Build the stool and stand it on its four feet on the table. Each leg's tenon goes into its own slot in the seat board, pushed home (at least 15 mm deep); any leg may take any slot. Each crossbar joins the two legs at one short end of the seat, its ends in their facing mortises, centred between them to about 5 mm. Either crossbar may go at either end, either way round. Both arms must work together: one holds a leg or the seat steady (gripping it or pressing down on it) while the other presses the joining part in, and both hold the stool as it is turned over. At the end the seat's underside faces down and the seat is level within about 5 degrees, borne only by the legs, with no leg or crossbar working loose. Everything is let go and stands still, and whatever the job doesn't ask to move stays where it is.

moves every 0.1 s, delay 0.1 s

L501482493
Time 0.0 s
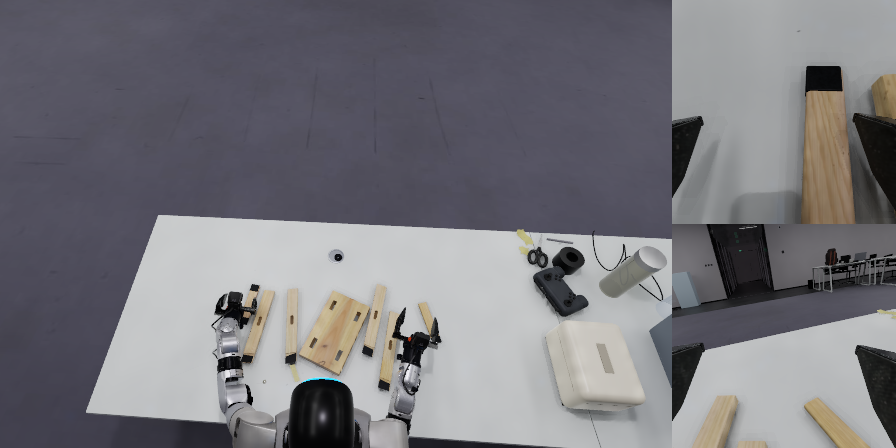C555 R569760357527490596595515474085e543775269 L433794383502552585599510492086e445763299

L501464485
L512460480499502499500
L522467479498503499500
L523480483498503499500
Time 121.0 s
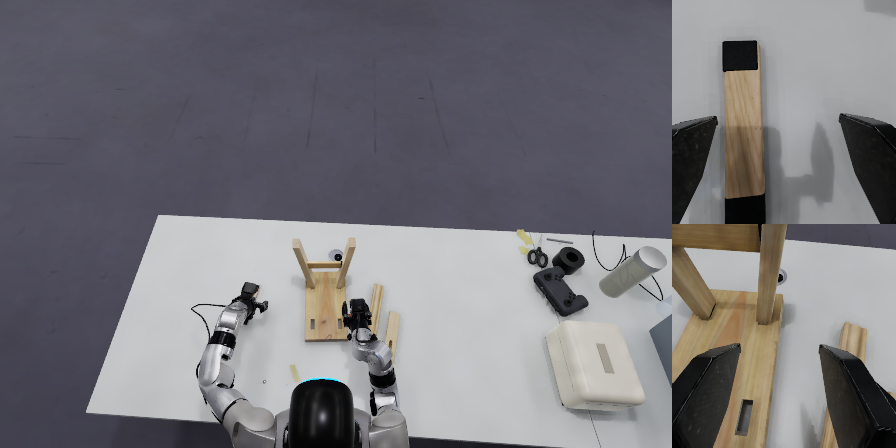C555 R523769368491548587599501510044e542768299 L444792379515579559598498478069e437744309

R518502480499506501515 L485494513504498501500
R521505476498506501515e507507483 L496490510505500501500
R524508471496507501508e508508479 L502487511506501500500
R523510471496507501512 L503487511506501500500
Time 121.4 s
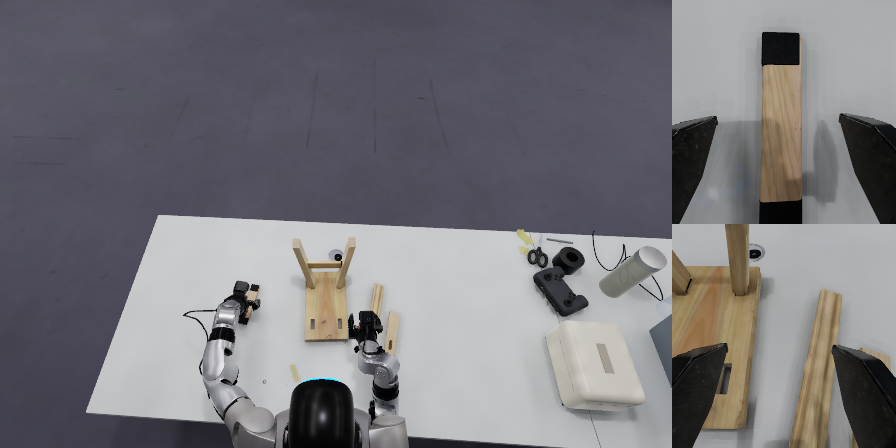C555 R530772359498552585600501502059e542772293 L439794380512581558598498483069e439743311

R521511471496507502511 L503486511506502500500
R522513471497507502506 L503487511506502500500
R522514472497507501500e520503465 L503489509505502500500
R523515473497507501500e526499461 L502492506503501500500
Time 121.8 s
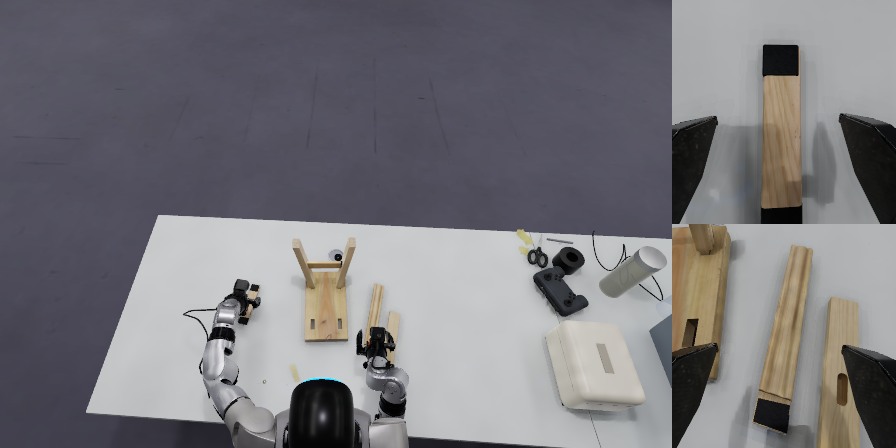C555 R540779347506559580600500493070e545774282 L439792382512578561598499482069e439743311

R518513476498506502500 L501495503
R509507485500504503500 L500497502
R511505489501505501500
R510506490500504501500e516492479
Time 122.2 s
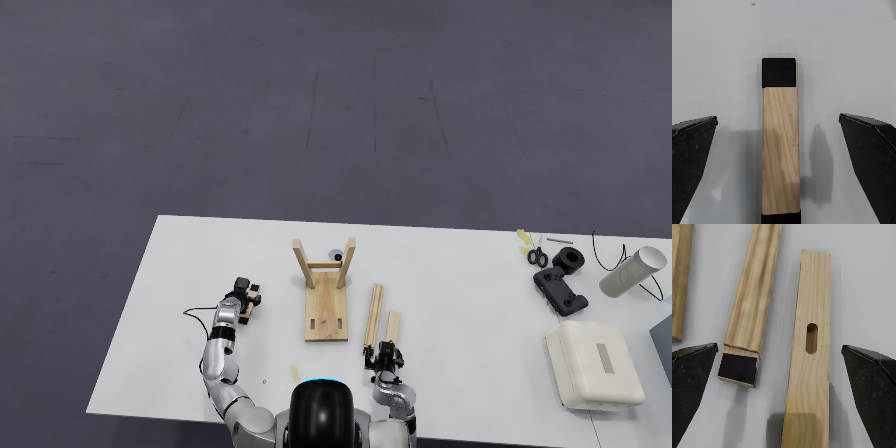C555 R544784340509563578599500489070e551773272 L440791383512578562598499481069e439742311

R511508488499505501500e517491478
R508505492500504502500
R505505493500503502500
R508503494501503500500
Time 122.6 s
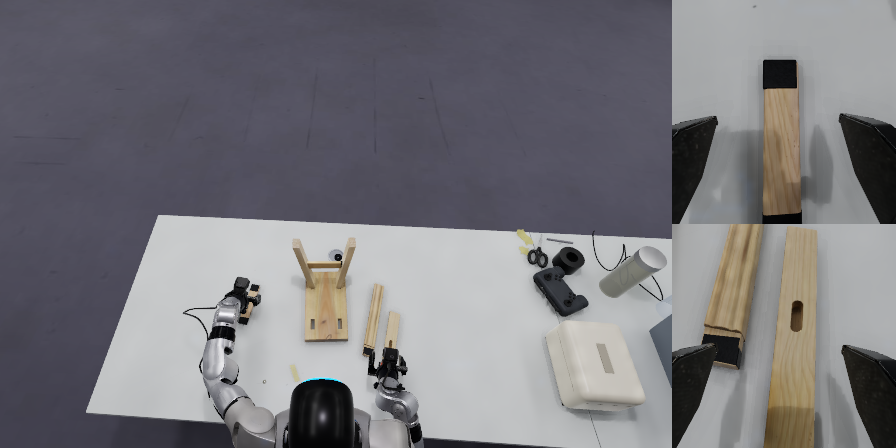C555 R547787336511564576599500485070e555771266 L439791383512577562598499481069e439742312

R507503494501503500500
R507501495501503500500
R507501496
R507501496500502500500
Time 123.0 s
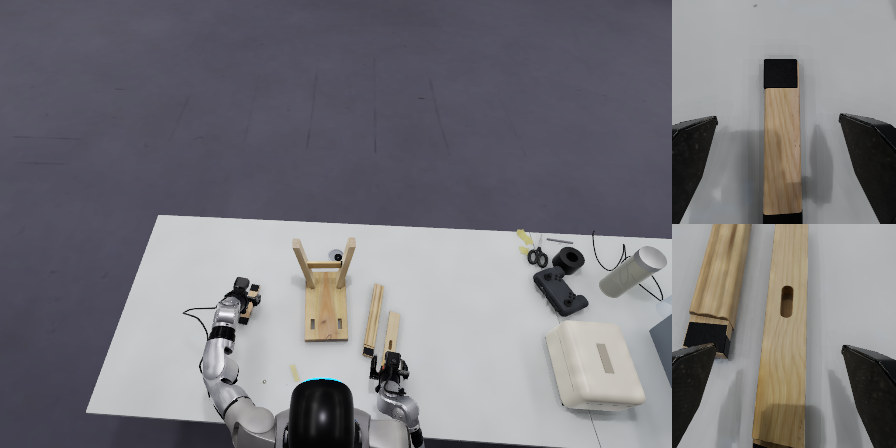C555 R549790333512566574599500484070e556770262 L439791383512578562598499481069e439742312

R506500497
R504498499e507496496
R504498499e507496496
R502499499
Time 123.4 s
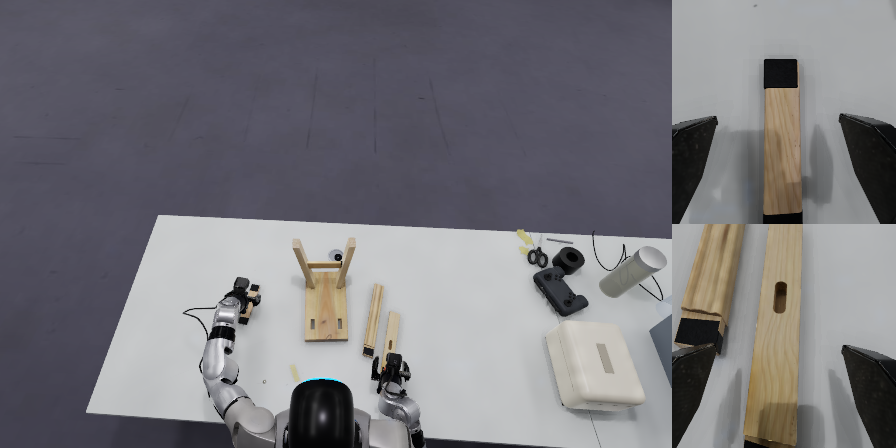C555 R550789333513565575599499483070e557769261 L439791383512578562598500481069e439742312

R502500499
R503500499
R502500499
R502500499
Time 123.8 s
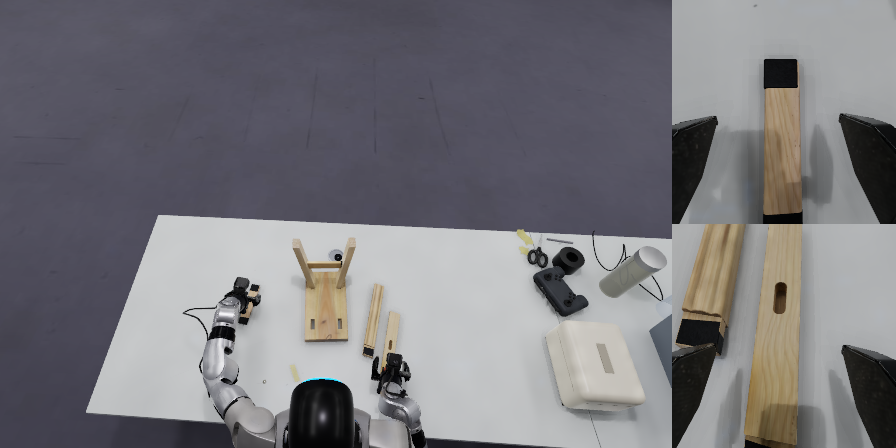C555 R550790333513565575598500483070e558769261 L439791383512578562598500481069e439742312

hold
hold
hold
hold
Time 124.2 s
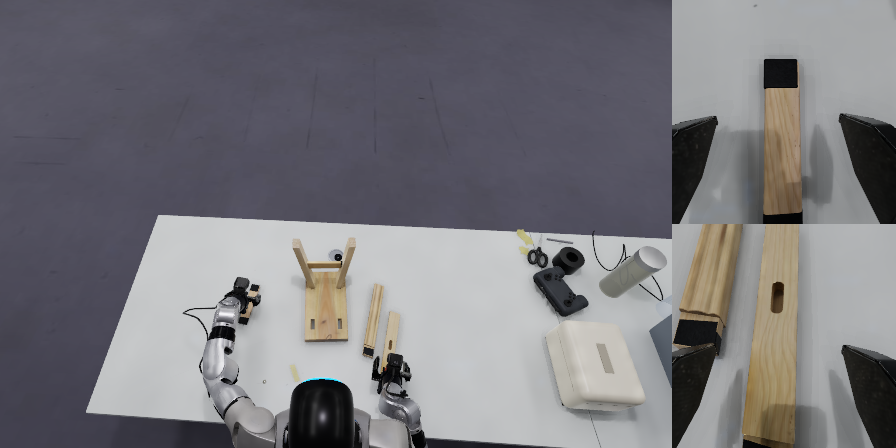C555 R550790333514565575598500482070e558769260 L439791383512578562598500481069e439742312

R498508501501502500490 L501509500500500500486
R496516502501503500490 L502518500501501500486
R497521502501503500493 L501524500501500500490
R497521502 L499525498
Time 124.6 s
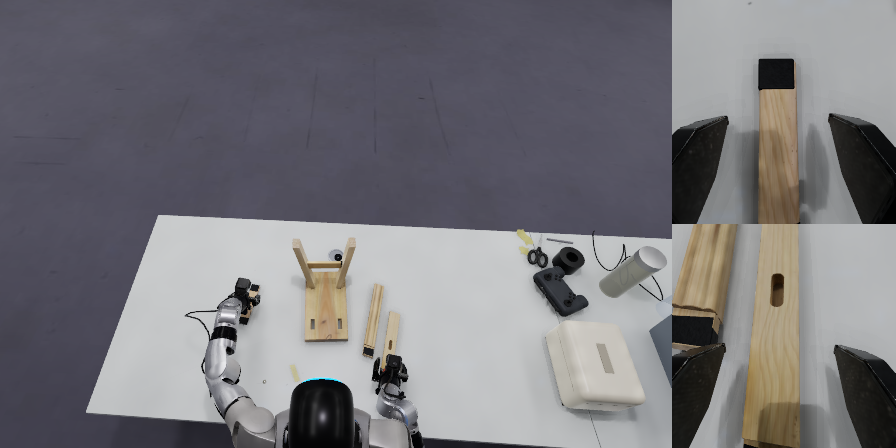C555 R550794333516565574598501479060e556769259 L440795383513577563598499481055e441744312

R498520502 L498524498
R498520502 L498523498
R498513501501500500460 L496517497499500501460
R499506500501500500460 L497508498499500501460
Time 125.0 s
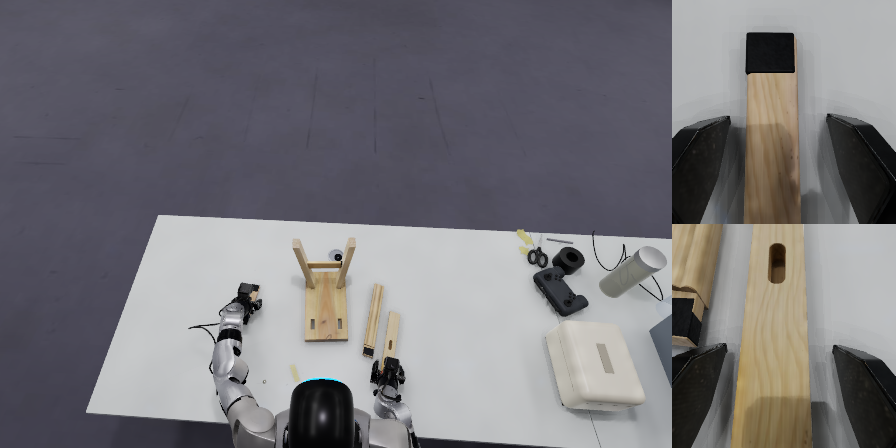C555 R550801333516565574598500478045e555769257 L440801384513576564598499481041e444747313

R498501501500500500460 L498506496498500501460
R498500500500500500467 L499506496498500501473
R498500500500500500467 L499506496498500501473
R498500500500500500467 L500506496498500501473
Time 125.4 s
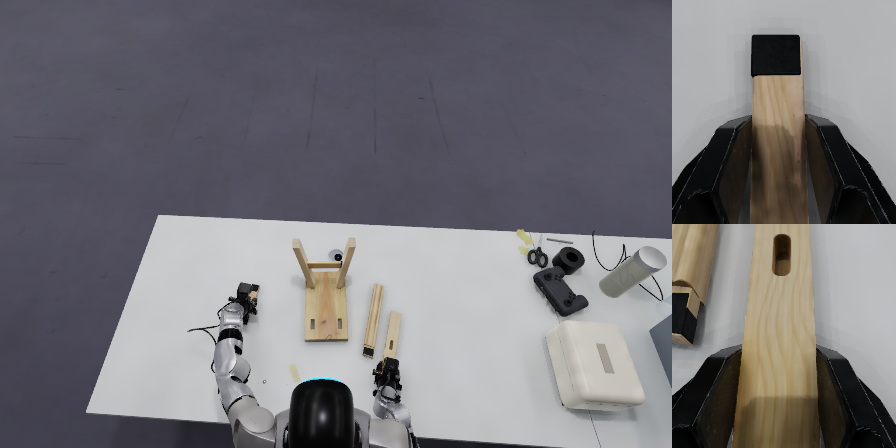C555 R549801333516565575598500478034e555769257 L440801384513576564598499481028e445746314

L500506496
L500505496
L500505496
L500505497
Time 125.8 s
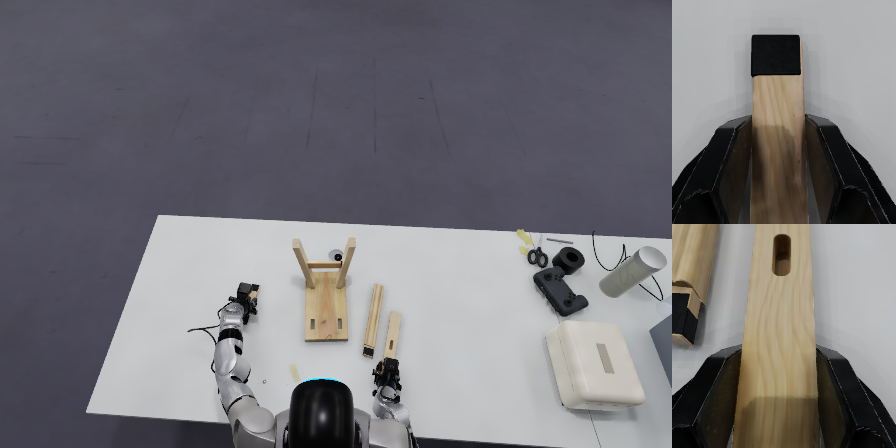C555 R549801333517564575597500478034e555769257 L440801384513576564598500481028e445747314

L500505496
L500505496
R499482500 L501485497
R499464501500499501490 L500466496
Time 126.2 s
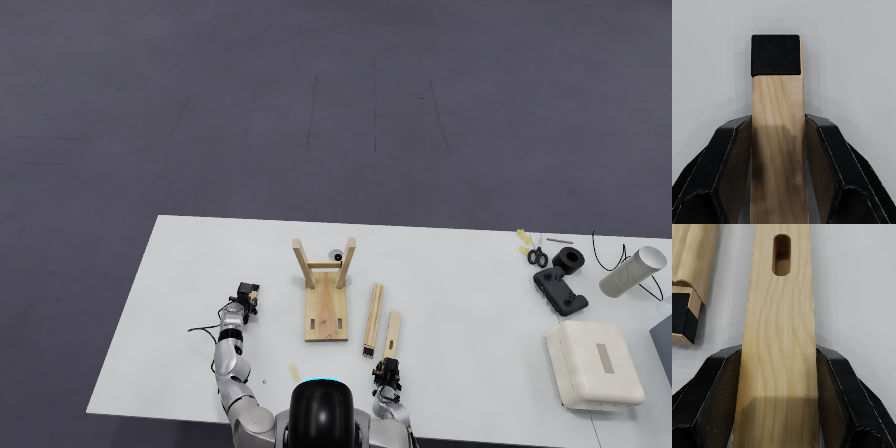C555 R549800333517565574598500478034e555769258 L440801383512576563598501481028e444746313

R495458505503495502490e511500516 L506455496503502498490
R492464507504490502490e516497516 L519449501510505496490
R487478510504485502490 L531457499516508495490
R483484514505482503490 L536460498521509495490
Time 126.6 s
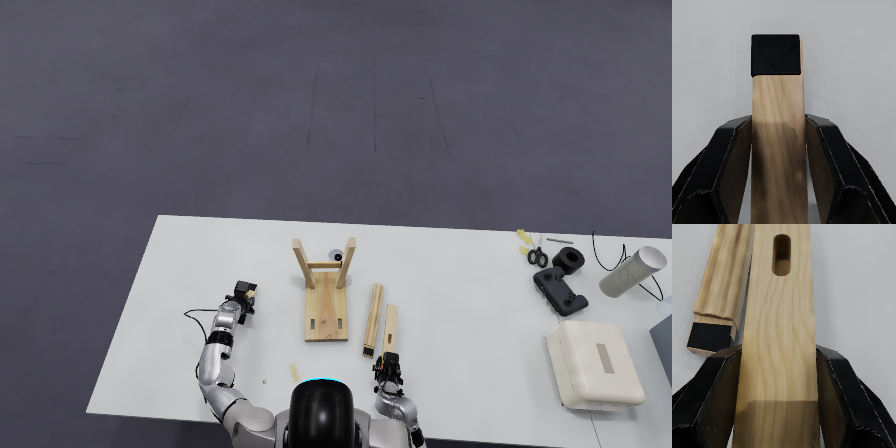C555 R547789335510563577599501486034e558769262 L440791380512576563598502479028e436744308

R482489516506480503490 L540460498525510494490
R482490516506480504490 L540453501529510494490
R483489518507481504490 L538453500529509494490
R483489518507481503490 L536453498529509494490
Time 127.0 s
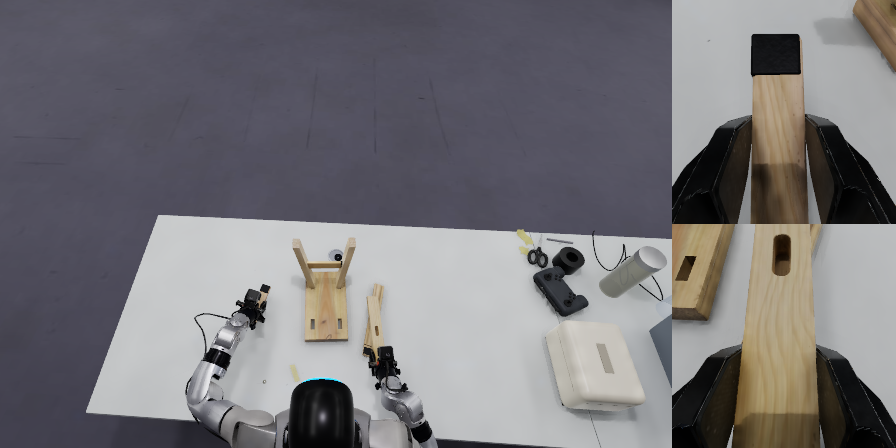C555 R540785339487559580599505512034e564766266 L452785375523561576595504468028e431749298

R483489518507481503490 L533455496528508495490
R484489518507481503490 L532454496529508496490
R484488518507481503490 L532455495529508496490e503515486
R484488518508480503490 L533457494528509496490e506516488
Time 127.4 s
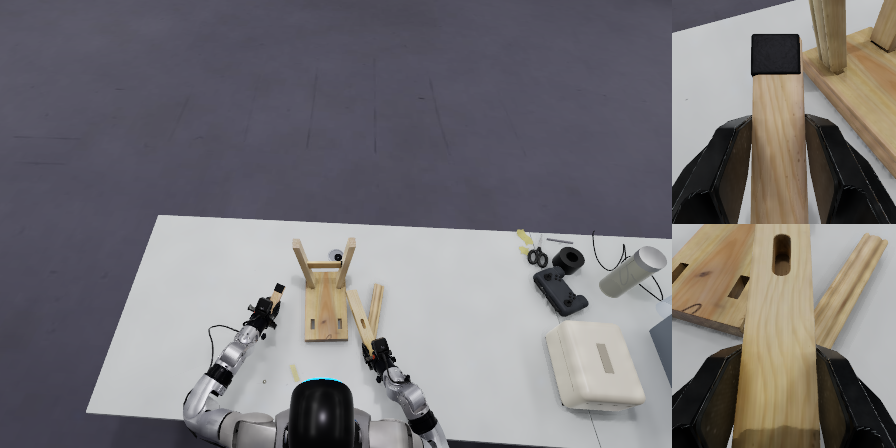C555 R531782344462553576591507540034e569762272 L466775372535535587591509459028e430754291

R485488518508480503490 L531456493528509496490
R485487518508481503490 L529457491527509497490
R486487518508481503490 L531460488527509496490
R486487518508481503490 L532463487526509496490
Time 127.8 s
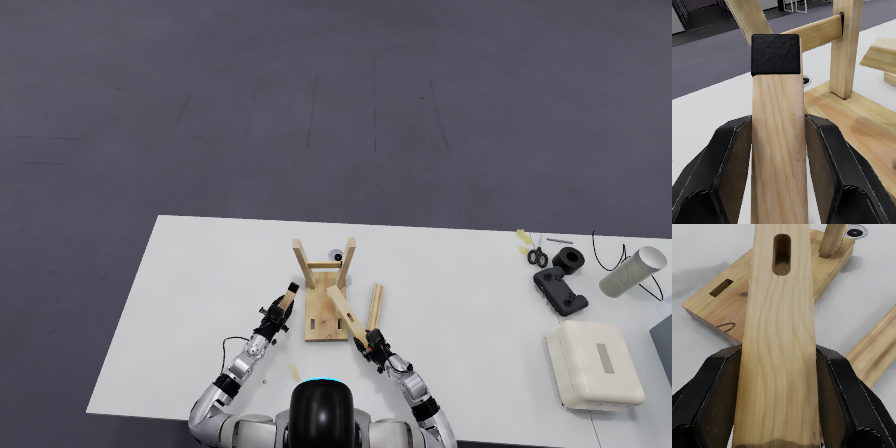C555 R525780348444546569580508560034e571760278 L476767369544513589587517454028e432758288

R486487518508481502490 L532464486526509496490
R486487518508481502490 L530465486526509496490
R487487517508480502490 L529468485525509496490
R488487518508481503490 L530469484525509497490
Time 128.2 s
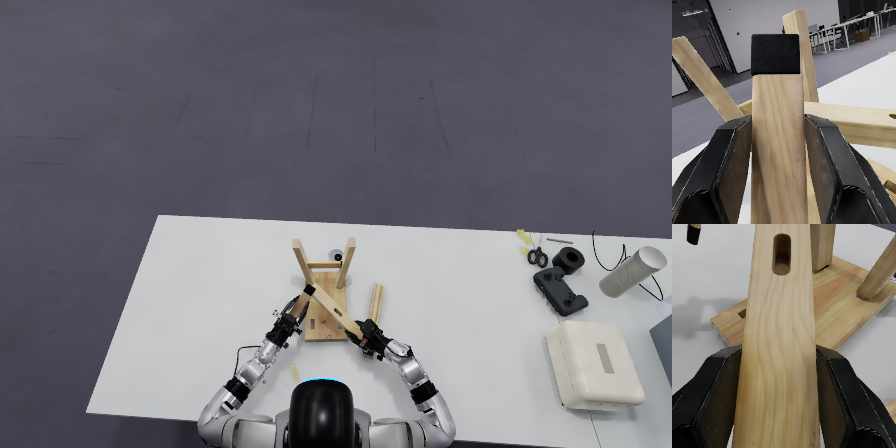C555 R518777354425539553559505581034e571758287 L489757365554485583583527451028e437763288

R493490513506488502490 L530468484525509497490
R499492509504495501490 L530468483526509497490
R503493506503500501490 L529470483525509496490
R503489507504501501490 L529471482525509496490
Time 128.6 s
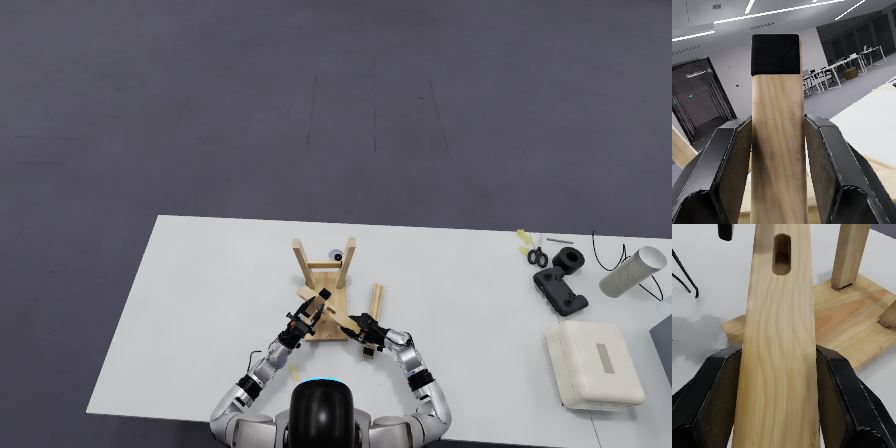C555 R515777355418537544549504587034e570758292 L500749360562463569578538451028e444766292

R504489507504501501490 L528472482524509496490
R504489507504501501490 L525474483522508497490
R504490507503501501490 L517481487516506497490
R503493505 L515487490513505497490
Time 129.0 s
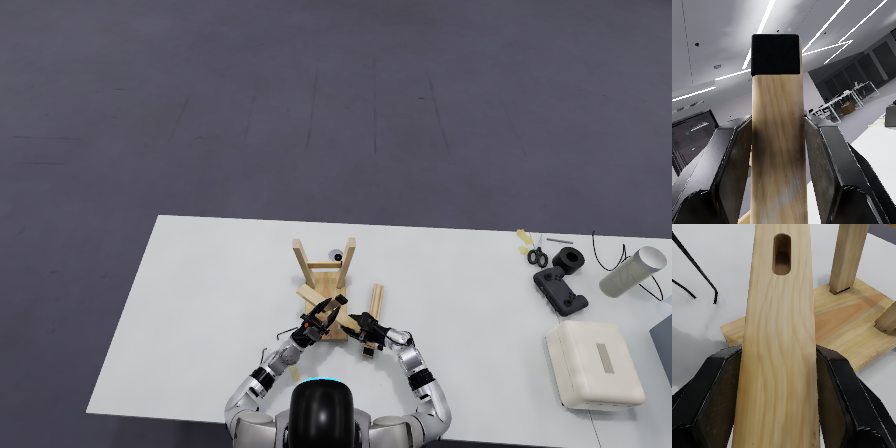C555 R515775356418536545549503587034e570757292 L509742356566448554575547453028e450768297

R502497503 L515491492512505497490
L514492493511504497490
L509498496507503498490
L505500499504501498490
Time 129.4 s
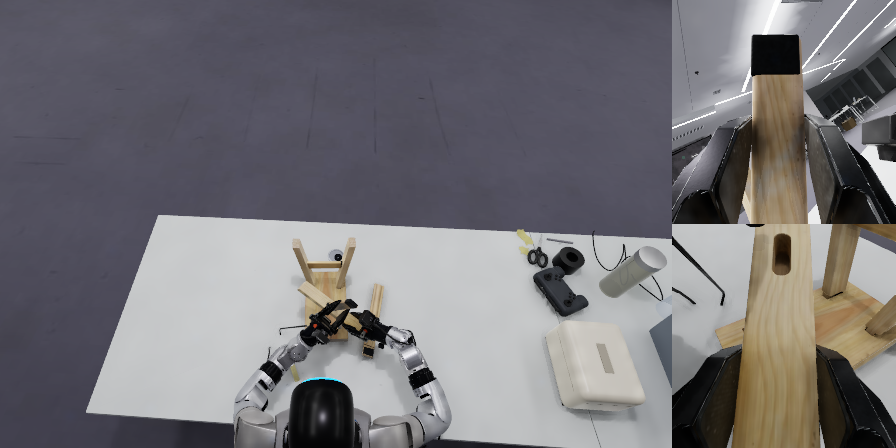C555 R516774357419535546550502587034e570757292 L515741354568442545573552456028e455767300

L503500499502501498490
L503499499502501498490
L503498499502501497490
L503498499503501497490
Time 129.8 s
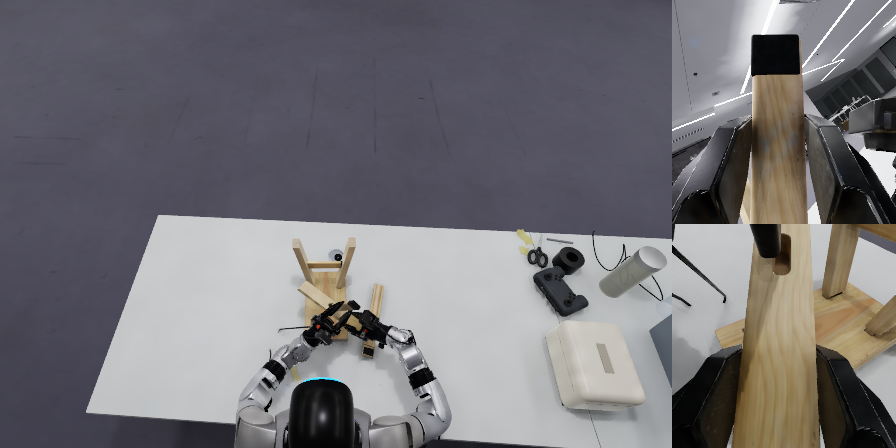C555 R516774357419535546550502587034e570757292 L517744355568442544573553456028e458767302

L503498499503501497490
L500496499502501498490
L499494498502501497490
L498491498502501497490
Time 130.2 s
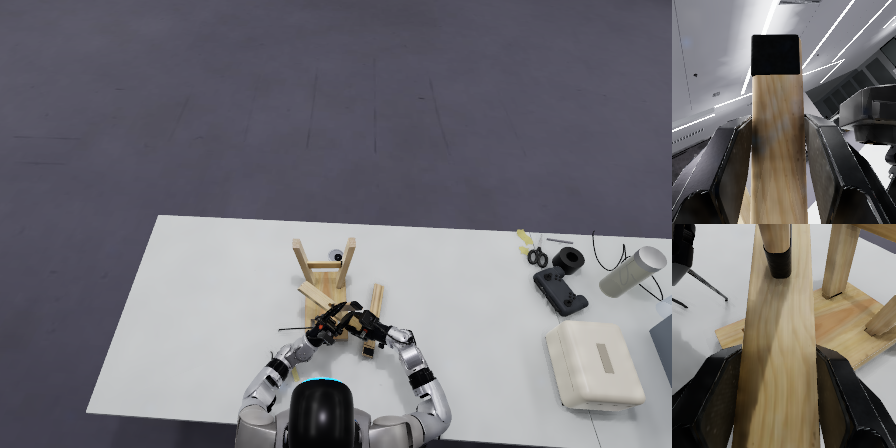C555 R516774357419535546550502587034e570757292 L518746355568442544573553457028e460767303

L498491498502501497490
L498491498502501497490
L498491498502501497490
L498492498502501497490
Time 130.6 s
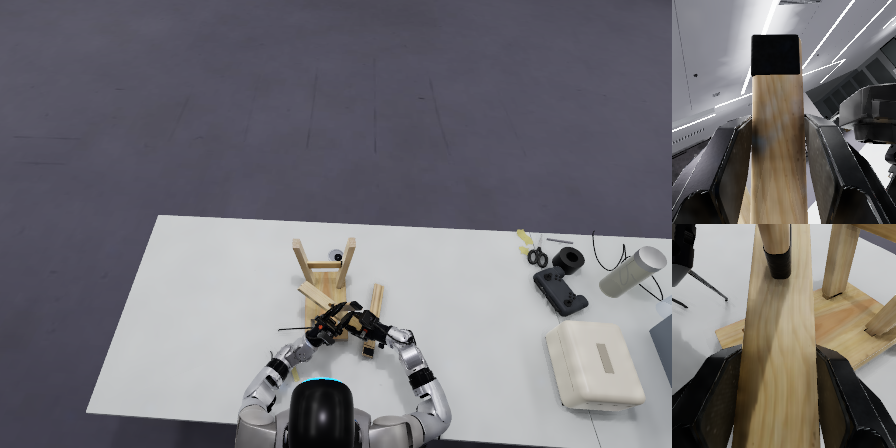C555 R516774357419535546550502587034e570757292 L518745355568441543573553457028e460767303

L499494499
L499496500
hold
hold
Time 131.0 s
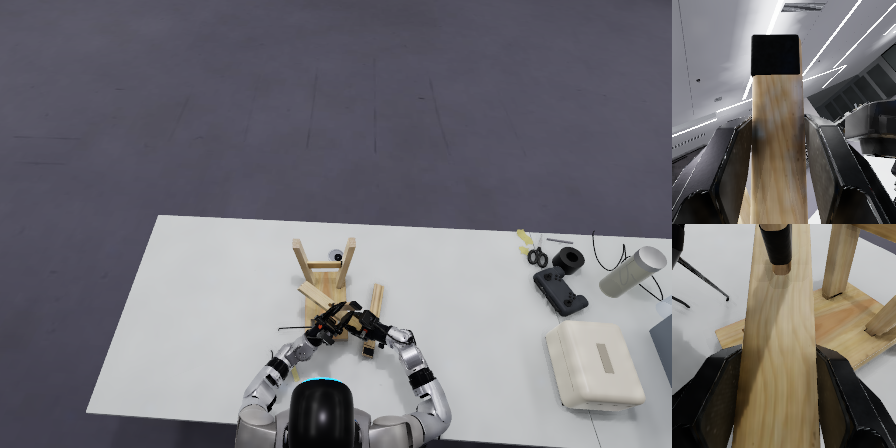C555 R516774357419535546550502587034e570757292 L518744354567439542574552457028e460767303

hold
hold
L498503504
L496506508499499501490
L495509508
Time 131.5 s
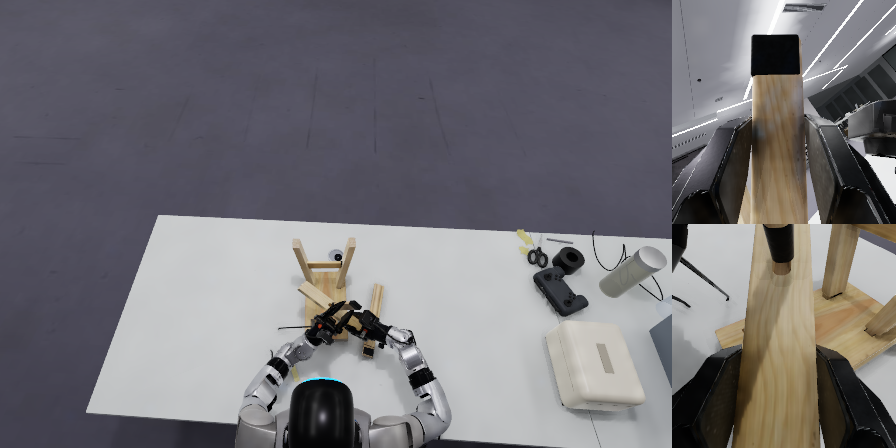C555 R516774357419535546550502587034e570757292 L517744355567439542574552457028e460766304

L495510506
L496508503
L498508500
L498507499
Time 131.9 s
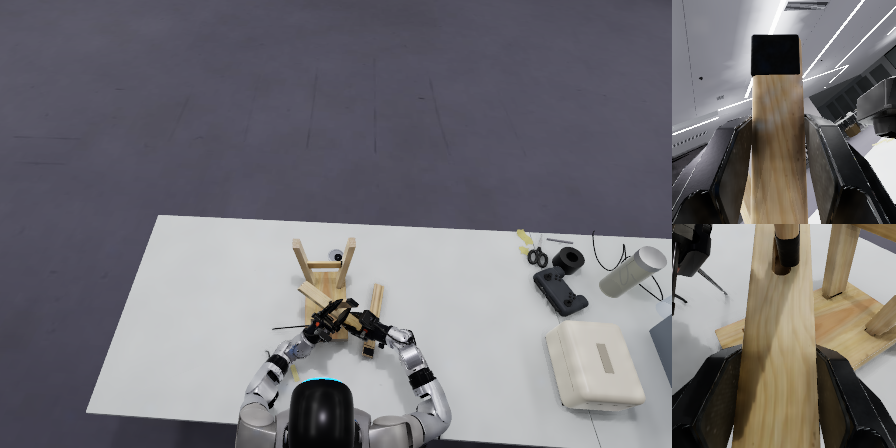C555 R516774357419535546550502587034e570757292 L516746357566438542575551457028e461765305

L498507498
L498506496
L498506496
L501506496
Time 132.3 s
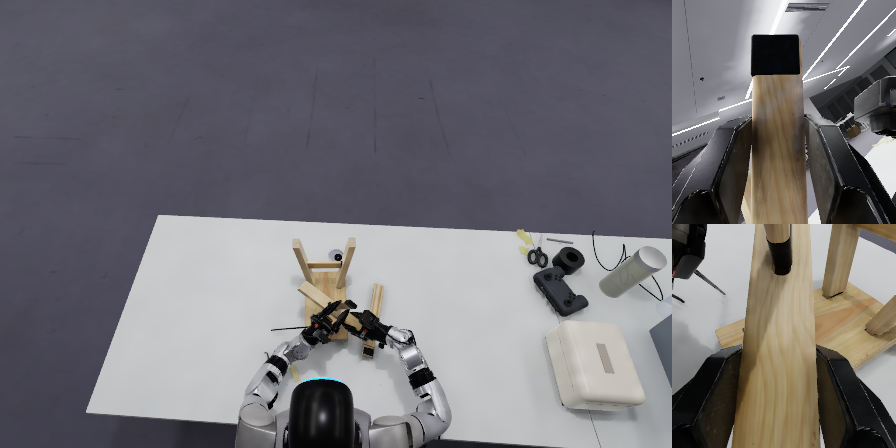C555 R516774357418535546549502587034e570757292 L515746356566439543575551457028e461766304

L503505497499500502490
L505506498498499503490
L507507498498499503490
L508507498498499503490
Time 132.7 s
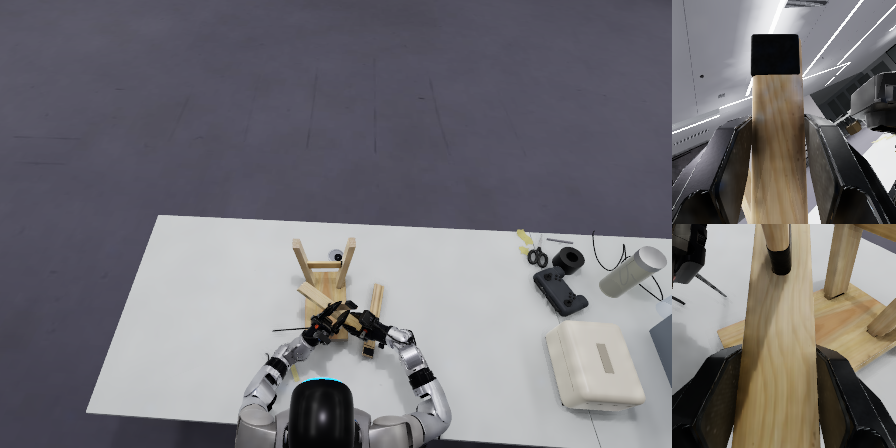C555 R516774357418535546549502587034e570757292 L515747356566440545575551458028e460767303

L507507499498500503490
L505506501497499503490
L504506503496499503490
L502505504495498503490
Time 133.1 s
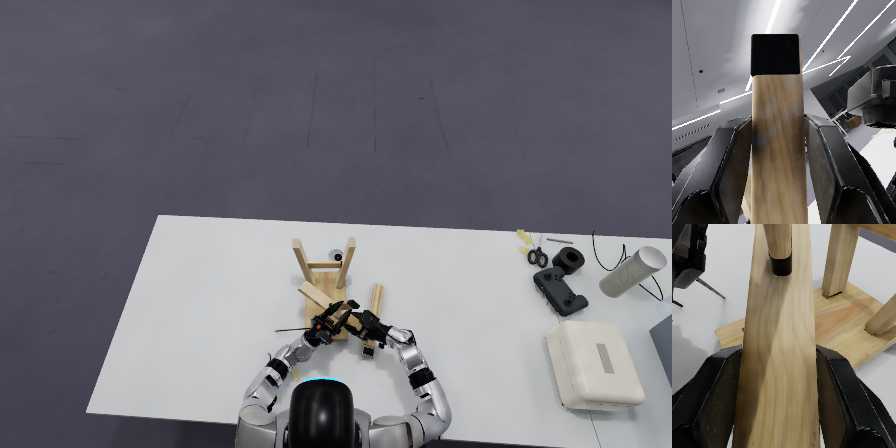C555 R516774357419536546550502587034e570757292 L516748357566442547575551458028e460767303

L501506505495498504490
L501505503497499503490
L501504502
L500505501
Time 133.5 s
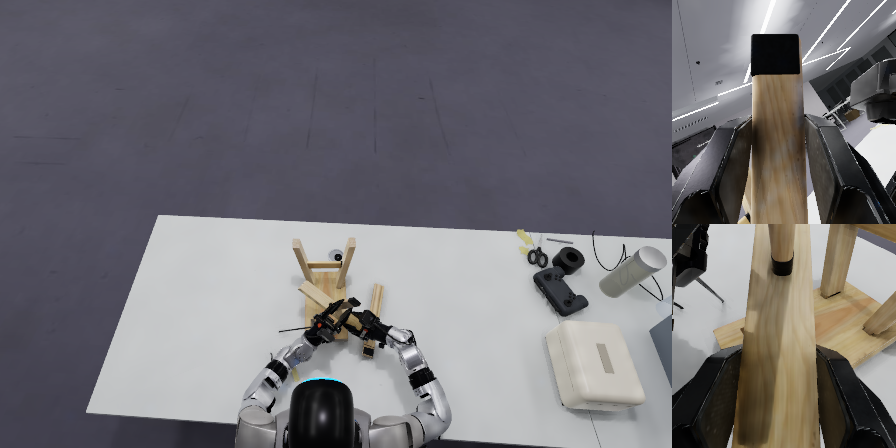C555 R516774357419535547550502586034e570757292 L517748358567445550574552458028e459767302

L500505501
L500504501
L500504501
L500504501
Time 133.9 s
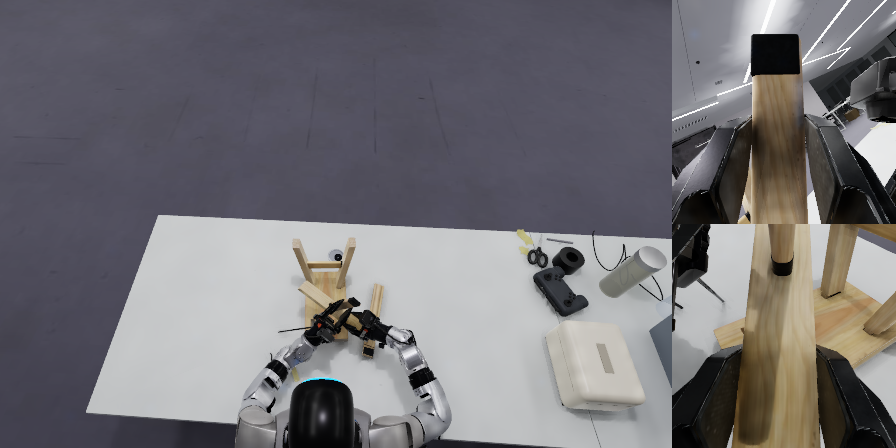C555 R516774357419536546550502586034e570757292 L517748358567445550574552457028e459767302

L501503501
L501503500
L500502500
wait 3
L499501501498500499490
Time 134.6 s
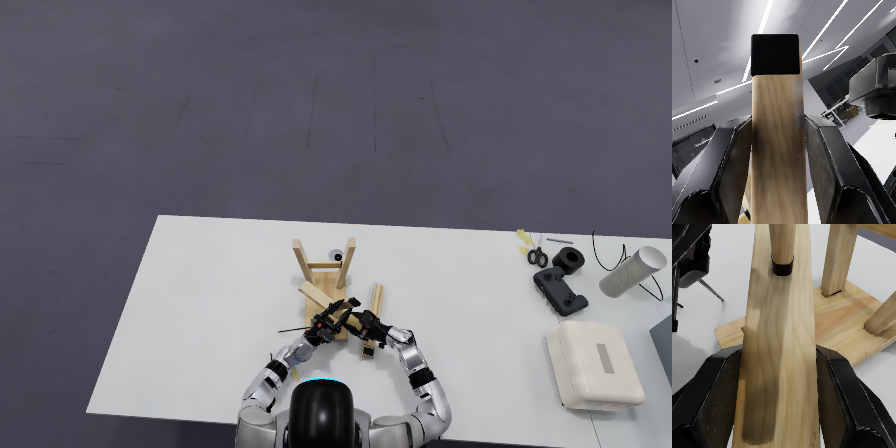C555 R516774357419536546550502586034e570757292 L517749358567446550574552457028e459767302

L497501502498500498490
L495505504497500498490
L493509505498499498490
L495507504
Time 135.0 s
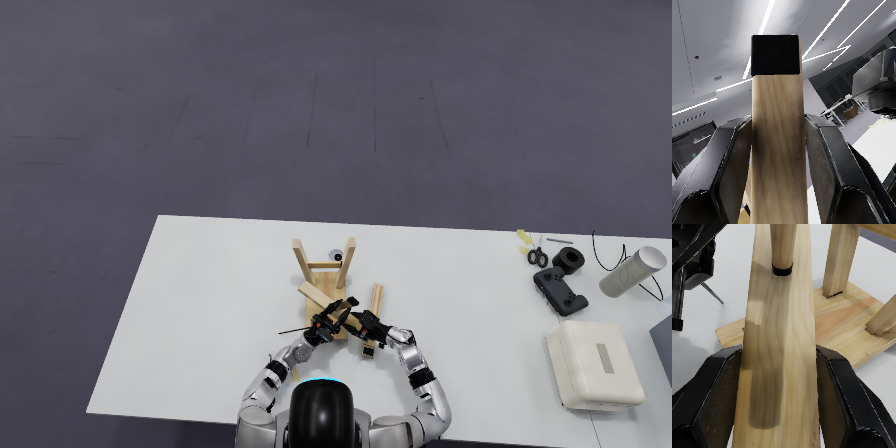C555 R516775357419536546550502587034e570757292 L515750359566446551575549456028e460767302

L495508504499499499490
L495509505498499499490
L494511506
R500498501 L494510505
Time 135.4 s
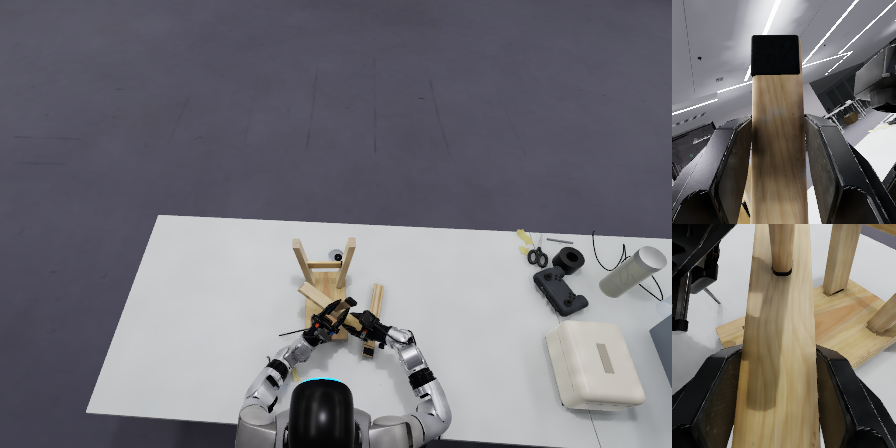C555 R516775357419536546550503587034e570757292 L515750359565443551576547455028e461767303

R500497500 L495510507497497502490
R500497500 L497509508495495504490
R500497500 L498510509494494505490
R500497500 L497510511493494505490
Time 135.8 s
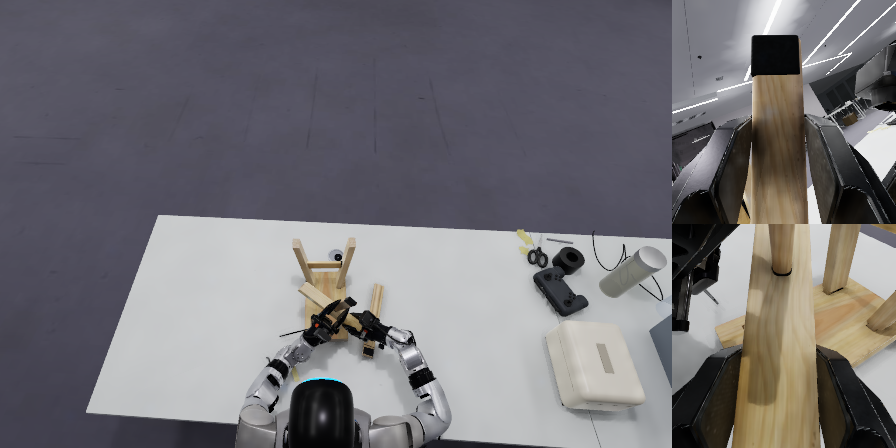C555 R516775357419536546550503586034e570757292 L515751359565444551576546454028e461767303

R500497501 L496509508496496503490
R499498500 L495509506498498501490
L494510505
L495510505499498502490
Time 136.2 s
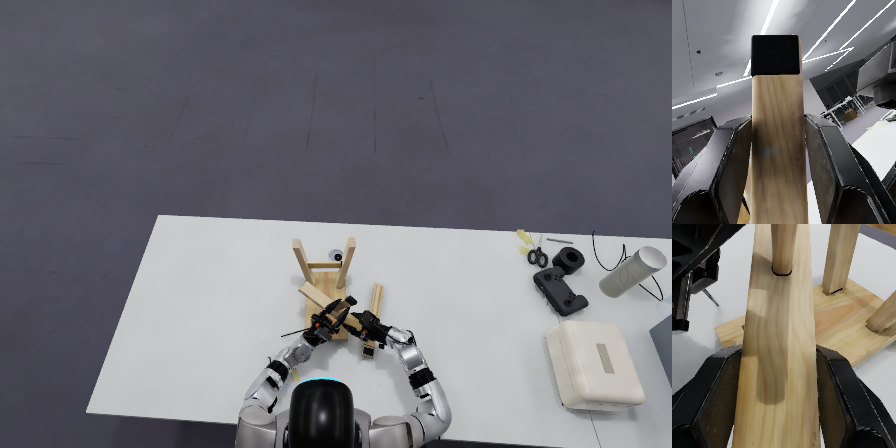C555 R516775357419536546550502586034e570757292 L515751359565444552576546454028e461767302

L496509505498497503490
L496510506498497503490
L496510506497496503490
L496510506497497503490
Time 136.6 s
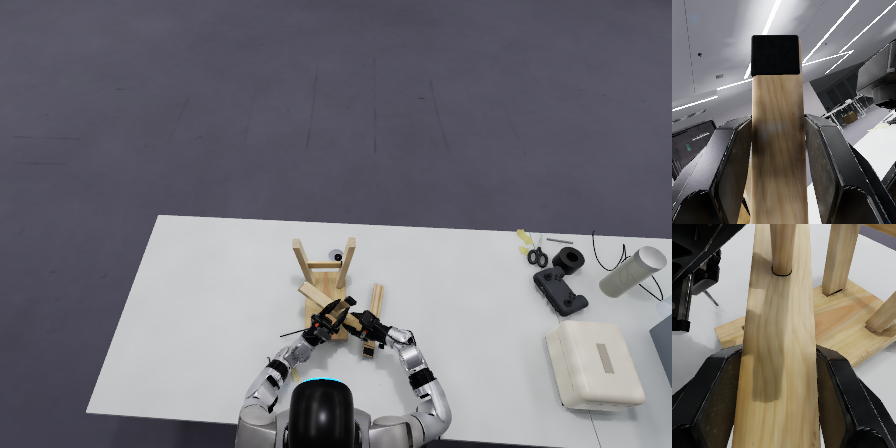C555 R516775357419536546550502586034e570757292 L515751359565444552576546454028e461767303

L496510506497497503490
L496510506497497503490
L496510506497497503490
L496510506497497503490
L496510506497497503490
L496510506497497503490
L496510506497497503490
L497508504499497503490
L499505503500498503490
L500503501501498504490
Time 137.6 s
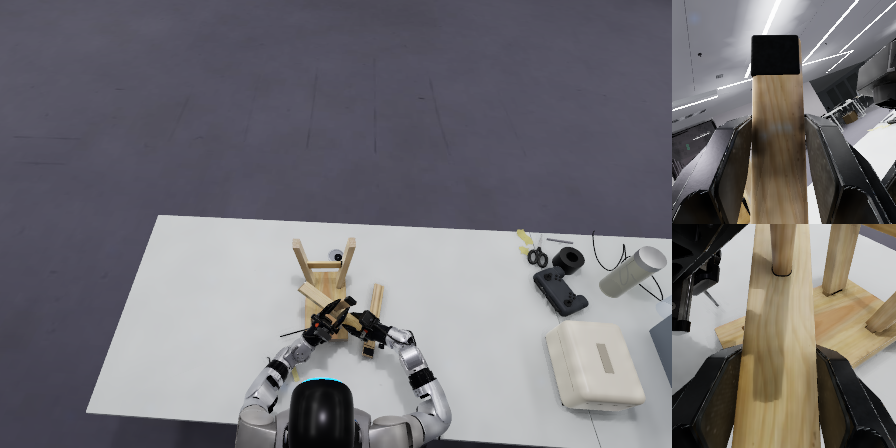C555 R516775357419536546550502586034e570757292 L515751359565444552576546455028e461767302

L501501500502499504490
L502499499502499504490
R501502500 L503499497502500503490
R501503500 L502499498
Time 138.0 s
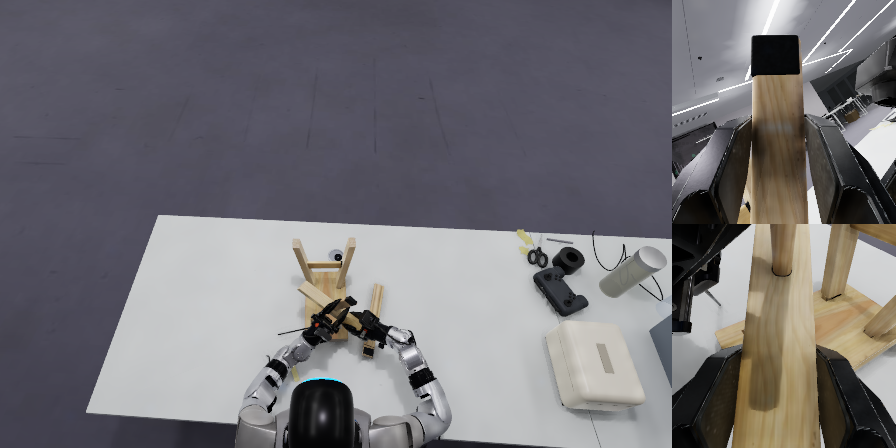C555 R516773357418534546550501587034e570757292 L515750359565444551576549456028e460767302

R501504500 L502501498
R501504499 L502502499
R501504499 L502501499
R501504500 L502502499
R501503500 L502501499
